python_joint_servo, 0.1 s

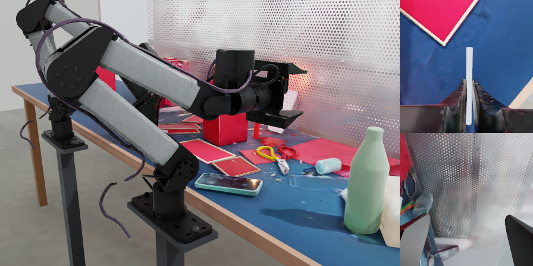R joints -14 44 15 28 -22 -90, 317 -356 229, 99 14 -3, 3 0 100, 86. L joints -45 75 40 -17 6 9, 207 81 70, 35 -51 -78, -83 -56 -1, 6. Camera -371 -888 399, 58 75 -30, 79 -61 0
right.servo_j([-0.244, 0.773, 0.255, 0.490, -0.391, -1.573])
right.gripper.move(0.086)
left.servo_j([-0.793, 1.314, 0.690, -0.289, 0.104, 0.148])
left.gripper.move(0.006)

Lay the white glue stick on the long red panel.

right.gripper.move(0.087)
left.servo_j([-0.825, 1.488, 0.846, -0.250, 0.086, 0.098])
left.gripper.move(0.001)
